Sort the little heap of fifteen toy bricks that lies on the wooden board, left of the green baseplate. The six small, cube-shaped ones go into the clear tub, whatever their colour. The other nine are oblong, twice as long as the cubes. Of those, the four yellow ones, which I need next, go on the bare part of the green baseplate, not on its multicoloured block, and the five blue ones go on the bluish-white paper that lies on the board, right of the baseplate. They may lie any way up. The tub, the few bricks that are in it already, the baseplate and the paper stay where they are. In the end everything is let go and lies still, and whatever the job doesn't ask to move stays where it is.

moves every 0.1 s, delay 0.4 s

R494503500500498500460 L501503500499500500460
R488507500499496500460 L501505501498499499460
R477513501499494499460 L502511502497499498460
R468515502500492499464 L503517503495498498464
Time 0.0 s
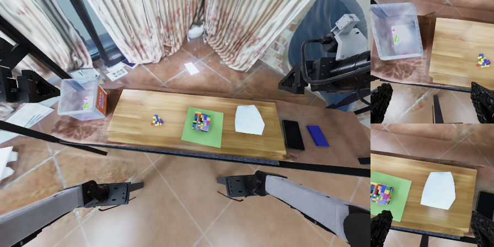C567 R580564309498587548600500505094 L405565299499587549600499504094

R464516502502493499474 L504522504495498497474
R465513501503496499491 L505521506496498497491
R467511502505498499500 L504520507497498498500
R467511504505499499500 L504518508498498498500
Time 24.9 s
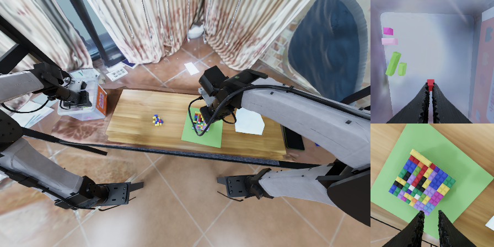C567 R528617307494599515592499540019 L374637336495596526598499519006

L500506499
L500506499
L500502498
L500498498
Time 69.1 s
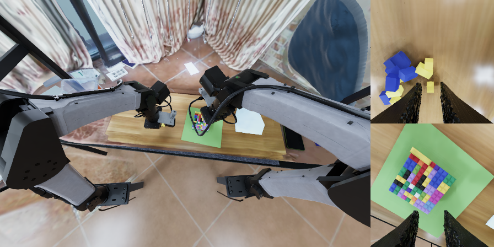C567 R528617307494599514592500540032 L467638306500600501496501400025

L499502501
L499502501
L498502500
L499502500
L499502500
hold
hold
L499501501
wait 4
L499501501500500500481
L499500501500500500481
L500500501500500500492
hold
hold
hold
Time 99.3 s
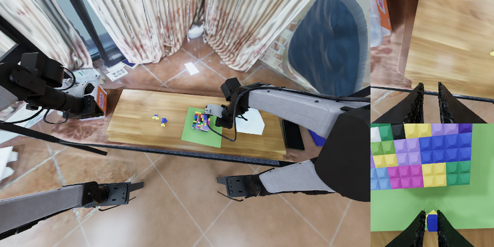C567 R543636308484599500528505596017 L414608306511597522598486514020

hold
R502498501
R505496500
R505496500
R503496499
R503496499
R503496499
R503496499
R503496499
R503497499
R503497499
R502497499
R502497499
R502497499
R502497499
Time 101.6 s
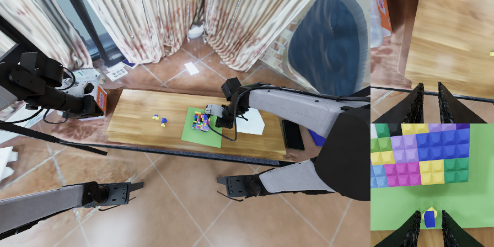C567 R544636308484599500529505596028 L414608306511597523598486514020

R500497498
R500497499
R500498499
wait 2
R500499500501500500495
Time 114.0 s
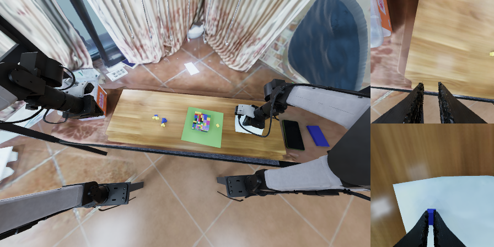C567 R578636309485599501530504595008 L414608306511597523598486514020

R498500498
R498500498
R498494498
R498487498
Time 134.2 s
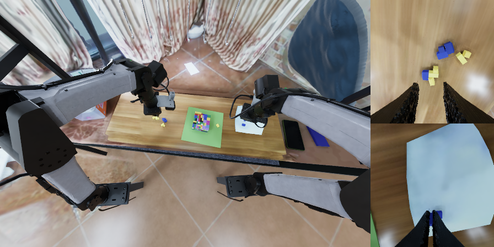C567 R577628314513596524595495468006 L467626318502600504513504401031

R496491508507496503500 L500512497496501502500
R496490508507496503500 L500511498496501502500
R496490508507496503500 L500511498496501502500
R496490508506496503500 L500511498496501502500
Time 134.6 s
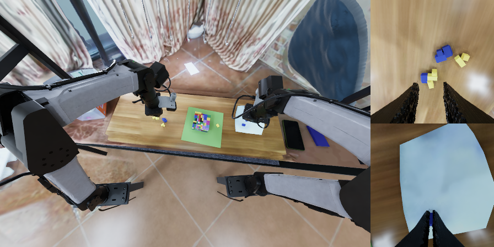C567 R580629314513596524595496468006 L469627318501600504512503401031

R496490507506496504500 L500511497496501502500
R496490507506496504500 L499511497496501502500
R496490507506497504500 L499510496496501502500
R496489507506497503500 L499507496497501502500
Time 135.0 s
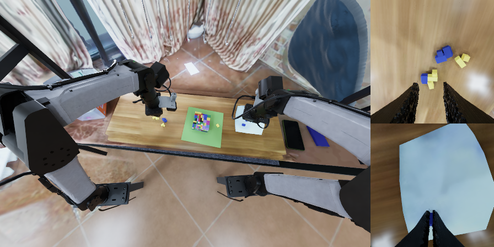C567 R580629314513596525595496469006 L469627318501600504512503401031

R495489508506497503500 L499507496497501502500
R495489508506497503500 L499507496497501502500
R495489508506497503500 L499507496497501502500
R496489508506497503500 L499507496497501502500
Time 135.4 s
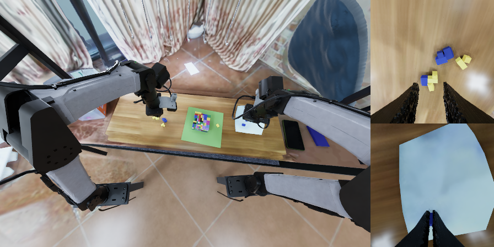C567 R580629314512596525595496469006 L469628318501600503512503401031

R496490508506497503500 L499507496497501502500
R496490507506497503500 L499506497497501501500
R496490507506497503500 L499503497
R497490507506497503500
R497490507506497502500
R497490507506498502500
R498490506506498502500
R498490506506498502500
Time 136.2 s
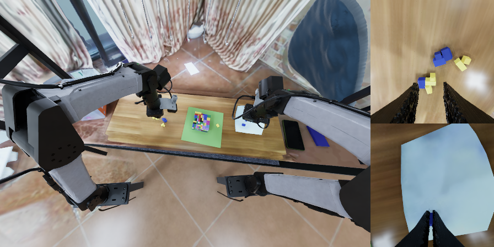C567 R580629315511596525595497469006 L469630317500600501511501401031

R498490506506498502500
R497490506506498502500
R497490506506498502500
R498490505505498502500
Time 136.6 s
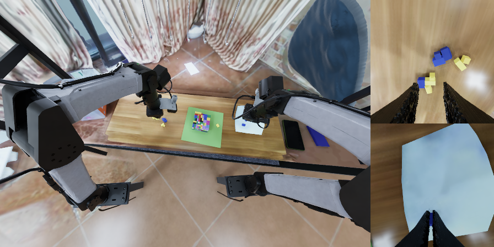C567 R580629315511596525595497470006 L469630317499600500511500401031

R499495507505498502500 L500506500500500500495
R500498509505498502500 L500512500500500500495
R500499509505498502500 L500512500500500500495
R499503508505498502500 L500515500
R499507506504497502500 L500517500
R499509506503497502500 L500519500
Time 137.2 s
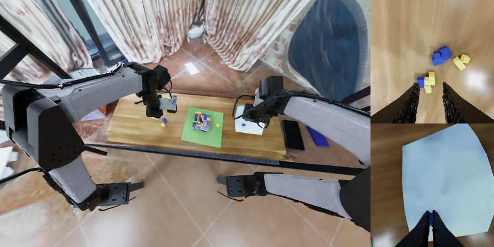C567 R580629315511596526595497470006 L469630317499600500511500401030

R499509507503498502500 L501518501
R498506507503498502500 L501516501
R498506506503498502500 L501513501
R498506506503498502500 L501512501
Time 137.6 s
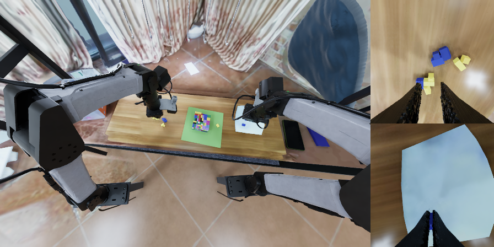C567 R580630316511595528595498470006 L468631317499600500511500401025

R498506506502498503500 L501511501
R498504505502498503500 L501510501
R498501505503498502500 L501510500
R498499505503498502500 L501510500
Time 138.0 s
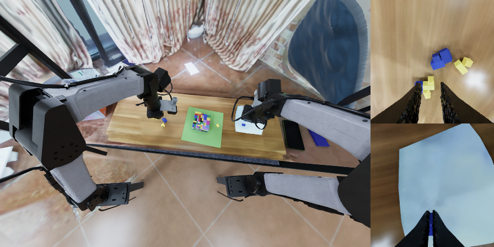C567 R580633317511595528595498470006 L468633317499600499511500401025

R498499504503498502500 L501511500
R498499504502498502500 L500511500
R498499504502498502500 L500511500
R498499504502498502500 L500510500
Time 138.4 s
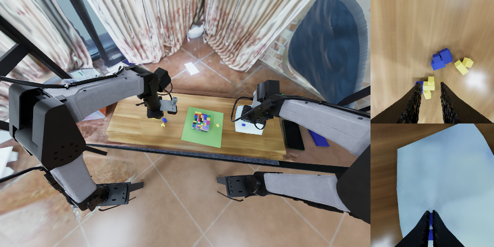C567 R581634317511595528595498470006 L469633317499600500511500401025

R498499504502498502500 L501510500
R498499504502498502500 L501510501
R498499503502498502500 L501510501
R498499503 L501510501
R499499501 L501510501
L501510501
L500509500
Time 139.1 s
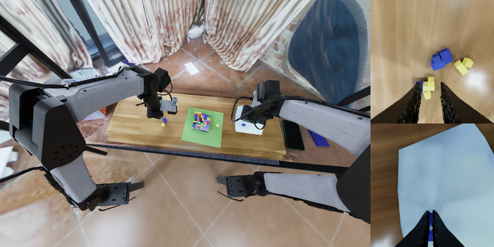C567 R580634317510595529595499470006 L468633317499600500511500401025

L500506500
L500502501
hold
hold
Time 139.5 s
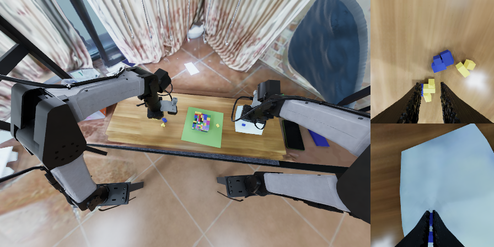C567 R580634318509595530596500471006 L469634317499600500511500401025

hold
hold
hold
R500499501501500500514 L501503500
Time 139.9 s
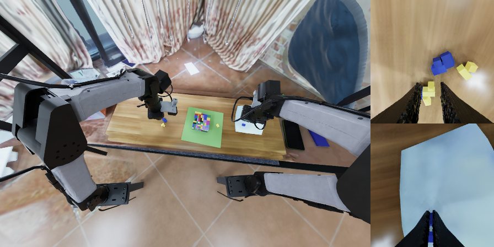C567 R580634318509595530596500471006 L469635317499600500511500401025

R500499501501500500511 L501505500
R500499501501500500506 L501507500
L501509500
L501507499
L501504500
hold
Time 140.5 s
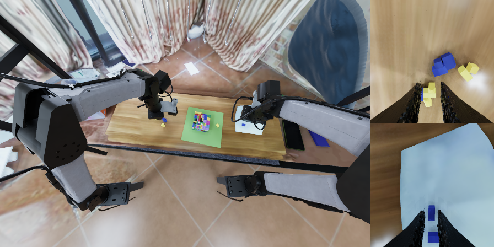C567 R580635318509595530596500471018 L469636317499600500511500401025

hold
hold
L501500500501500500495
L501500500501500500495
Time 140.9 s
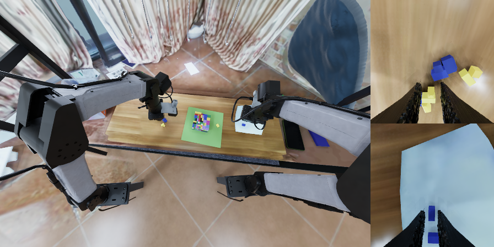C567 R580635318509595530596500471018 L469638317499600500511500401025

L500500499500500500495
L500500499500500500495
L500499499500500500495
L500499499500500500495
L500499499500500500495
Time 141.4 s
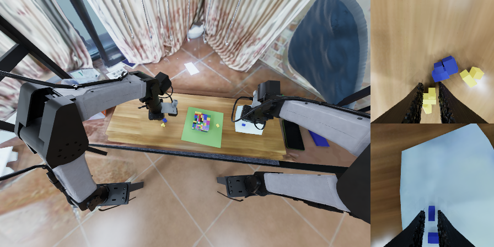C567 R580635318509595530596500471018 L469638317500600500511500401020

L500499499500500500495
L500499499500500500495
hold
hold
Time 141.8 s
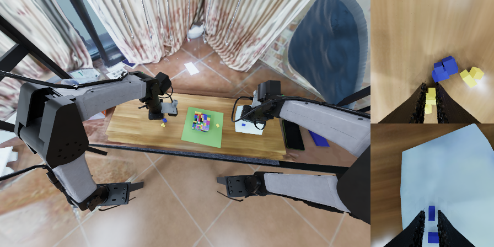C567 R580634318509595530596500471018 L469638317500600500511500401013

hold
hold
hold
hold
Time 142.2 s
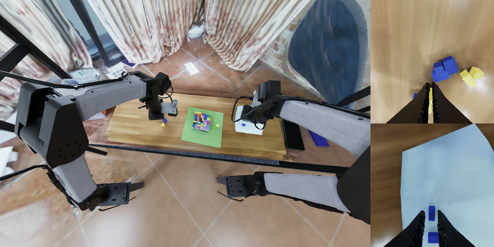C567 R580634318509595531596501471018 L469638317500600500511500401006

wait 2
R499492500 L501493500
R498484500 L500487500
R489472499 L500474500
R481463498 L499460500
R469466497497496500500 L489453505502495498500
R462475492495492499500 L479452509504490496500
R463486488493492498500 L471455509505487495500
R464489487493491497500 L462460513505483494495
R464487490494491497500 L458467513505481493495
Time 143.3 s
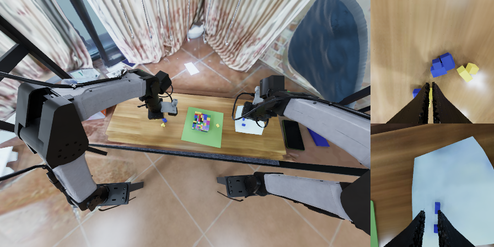C567 R577626319507594534597502474018 L469635317499600499510499401006

R465487493495492497500 L460475510503482493495
R464490493495491497513 L461478510504482493508
R463494492494491496513 L464477514505483492500
R465498492493491495508 L466476515507483491500
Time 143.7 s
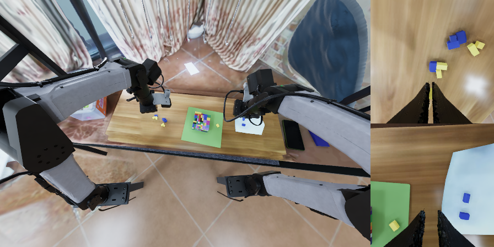C567 R564622318502595532599502486018 L463626321502600505518504402006

R464501492493491495500 L465474518508483491500
R464502492493491495500 L465474519509482491500
R465503493494491495500 L467474520509483491500
R463504494494491495500 L466474520510483491500
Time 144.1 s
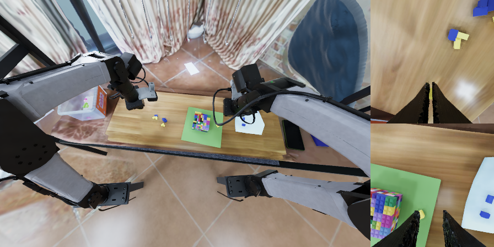C567 R549617317497595532600502504030 L447623324504600506537504407006

R462505494494490495500 L465472522510483490500
R464505494494491495500 L466471523511483491500
R463505493494490495500 L465469525512482491500
R462505493494489494500 L465466528514482491500
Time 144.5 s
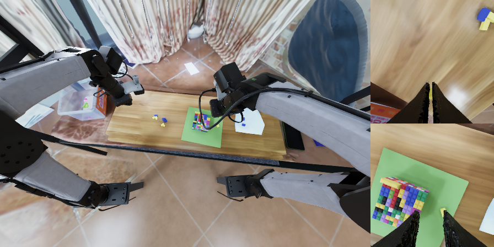C567 R535616315493595529598502518031 L434620327507599509552505414006

R462506493494489494500 L466465529514483491500
R461508492494488494500 L464466530514483492500
R461509491494487494500 L463468530514483492500
R463510490494486494500 L464472529513483492500
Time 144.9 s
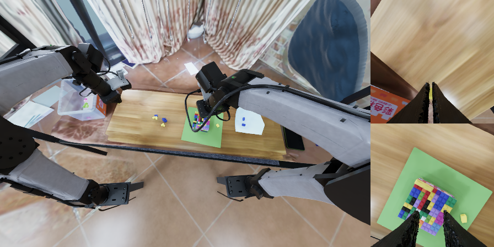C567 R522615315490596527595501531031 L422619330510599513565504424006

R462512490494485494500 L462478528511483492500
R461514489493485494500 L460483529511482492500
R462515489493485494500 L462487529510483492500
R461519488493485494500 L460491528509483492500
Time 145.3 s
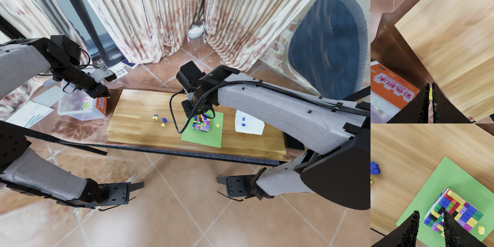C567 R509615315488596525591501541031 L411614334511597521576506435006

R461522488493484494500 L458490530510483492500
R464523488493485494500 L459489530510483492500
R468526488493485494500 L461488528511483493500
R474525488493486494500 L466488526510484493500
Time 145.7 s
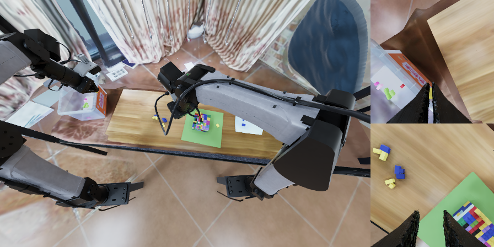C567 R494616314485597522583500555031 L398611339511595530587505450006

R479524488494487494500 L472489524510486494500
R483523488494488494500 L475489523510487494500
R490520488494491494500 L481489520509490495500
R491520489495494494500 L482489519508493497500
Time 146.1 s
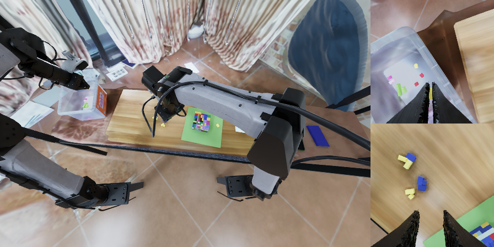C567 R482620313483597518575500567031 L386611344511593535594502465006

R493520490495496494500 L483488519508496498500
R492520490495497494500 L483489518507497498500
R493521490495498494500 L483490516506497498500
R494521490495498494500 L484491514505498498500
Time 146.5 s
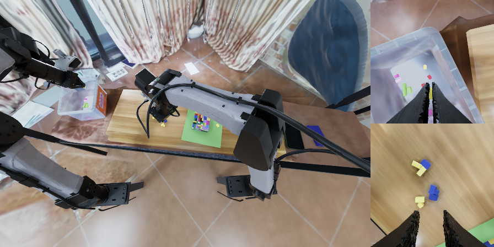C567 R476623313482597515568501573031 L380611346510592539597500475006

R494521489495499494500 L485492511504498498500
R495520490496499494500 L487493509504499497500
R497518490496499495500 L490495506503499497500
R499517490496500495500 L493495504503499497500
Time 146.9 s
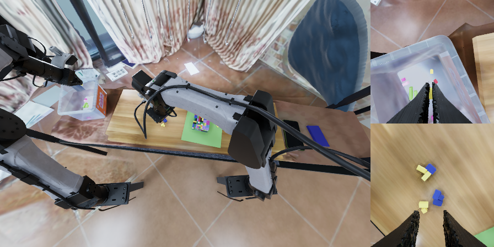C567 R473624313482597515567501575031 L377610349509591541597501476006

R501516491496500495500 L495495504502500498500
R501517491495500494500 L495494504503500498500
R502517491495500494500 L495494504503500498500
R502516491496500494500 L495494505503500498500
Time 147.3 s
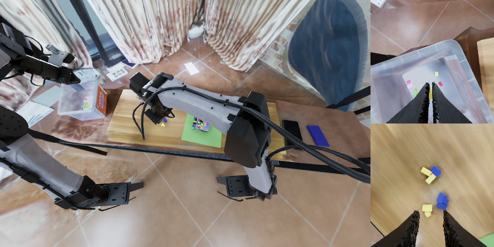C567 R471625312482597514566501575031 L374609351509590543597501478006

R502516492496500495500 L495494505503500498500
R501517491496500495500 L495494505503500498500
R502517491495500494500 L495494505503500498500
R503517491495500494500 L495494505503500498500
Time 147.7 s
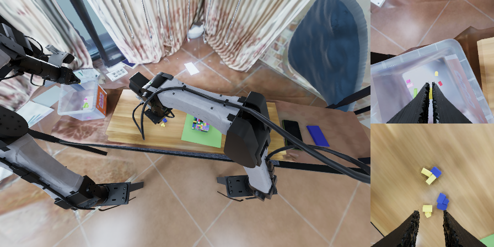C567 R471625312482597514566501576031 L374610351509590543597501478006

R503517491495500494500 L495495504
R501516492496500495500 L497497502
R501517491496500494500
R502517491496500494500
R502517491496500494500
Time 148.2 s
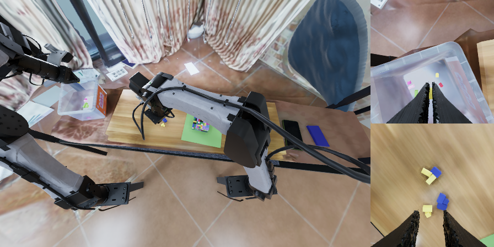C567 R471625312482597514566501576031 L374608352510589544598500478006

R501517491495500495500
R501517491495500495500
R502517491495500495500
R502517491496500494500
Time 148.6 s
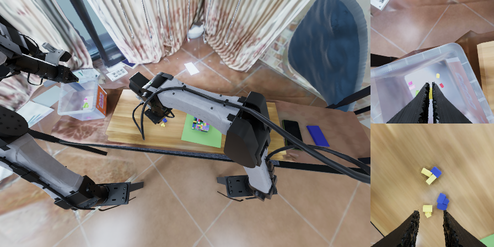C567 R471625312482597514566501576031 L373608352510589545598500478006

R502517491496500494500
R502517491495500494500
R502517491495500494500
R502516491496500495500
R502516492496500494500
R502517491496500494500
R502523491495500494495 L501509500
R500530490495500494495 L502517499
R500534490495500494495 L503532499
R501538489495500494500 L503541500
R501534490496500494500 L502528505503500502500
R499529492496500495500 L499524509505499503500
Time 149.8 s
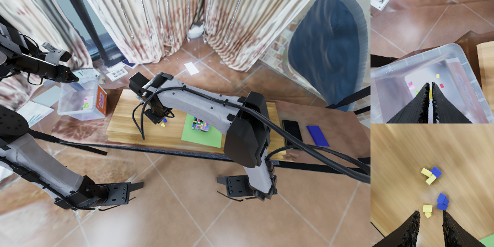C567 R471625312482597514566501576028 L373609352511589545597499478006

R498524493497500496500 L497523511507499503500
R498522493497501496500 L498528508505499503500
R499522493497501496500 L499522506504499502500
R499522492497501496500 L498518508504499502500
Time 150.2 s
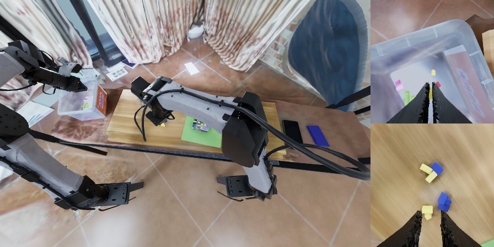C567 R472629311484598513565501576025 L375621349513591540597495478006

R500522492497501496500 L498518507504499502500
R500522492496501496500 L499520505502499502500
R500521492496501496500 L500521503
R500520492496501496500 L500518503
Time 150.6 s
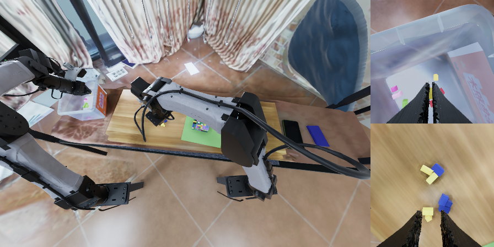C567 R471630311484598513565501576025 L375628350512590542597497478006

R500520493497501496500 L500516502
R500520493497501496500 L499515501
R500520493497501496500 L499516501
R500520492496501496500 L500516501
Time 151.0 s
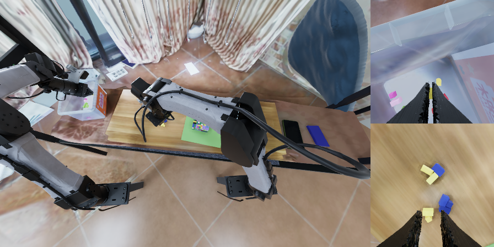C567 R471630311484598513565501576025 L374631351512589544597498478006

R500520492496501496500 L500514501
R500519493497501496500 L500510500
R501516494497501496500 L500508500
R501514495497501497500 L500507500
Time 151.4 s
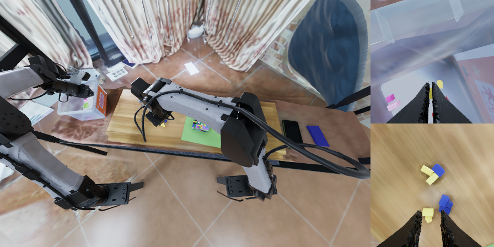C567 R471630311484598513565501576025 L374634352512589544597499478006

R501514495497501497500 L500507500
R501514495497501497500 L500507500
R501514495497501497500 L501507500
R501514495497501497500 L501507500
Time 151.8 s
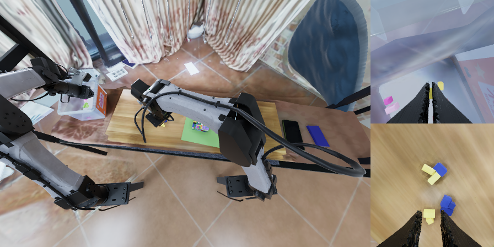C567 R471632310485598512565500576025 L374636352511589544597499478006

R501514495497501497500 L500507500
R501514495497501497500 L500507499
R501514495497501497500 L500507499
R501512495498501497500 L500507499
R500507496 L500507499
R500501497 L501507500
L500505500
L499502501
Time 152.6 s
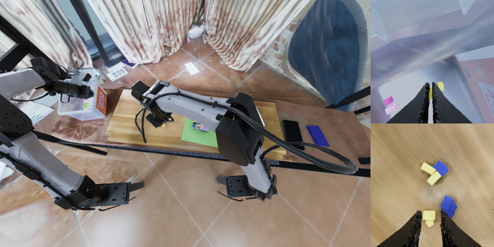C567 R471633310486598511565500576025 L374636352511589544597499478006

L498501501
L499502500
hold
hold
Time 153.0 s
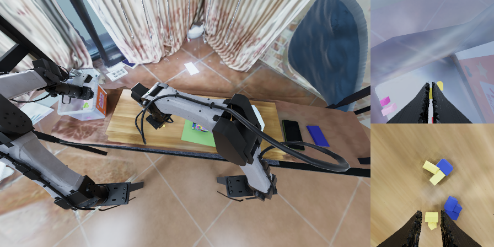C567 R471635309487599510565500576025 L374637351512589544597498478006

hold
hold
hold
hold
hold
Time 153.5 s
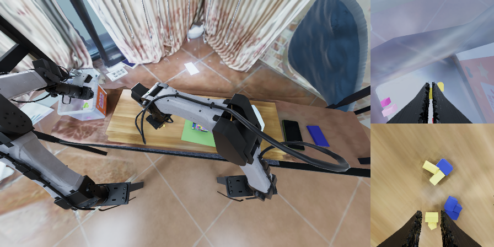C567 R471635309487599510566500576025 L374637352511589545597499478006

hold
hold
hold
hold
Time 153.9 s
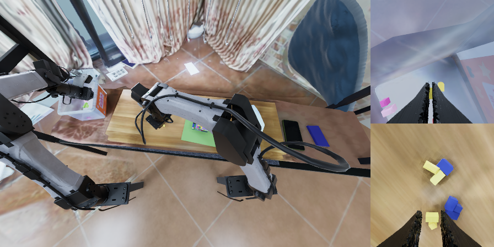C567 R471635309487599510566500576025 L374638351511589545597499478006

L501498501
R499502500 L501498501501500500515
R499505500 L501498501501500500515
R499507500 L500498501501500500509
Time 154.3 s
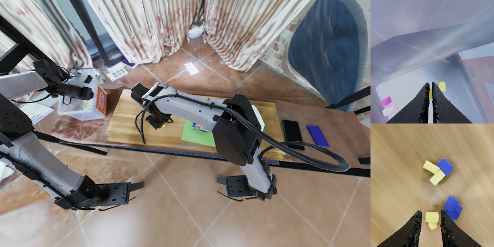C567 R471635309487599510566500576025 L374638351510589544598500479006

R500510499 L500497501
R500510499 L500497501
R500509500 L500497501
R499507501 L500496501
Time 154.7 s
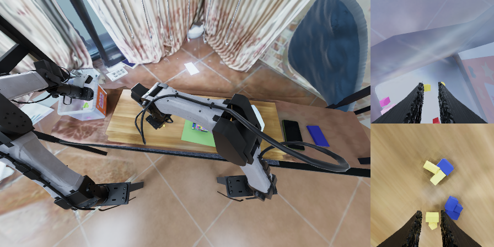C567 R471635309487599510566500576025 L374638351510589544598500479020

R499507501 L500496501
R499507501 L500496501
R499507501 L500496501
R498507502 L500496501
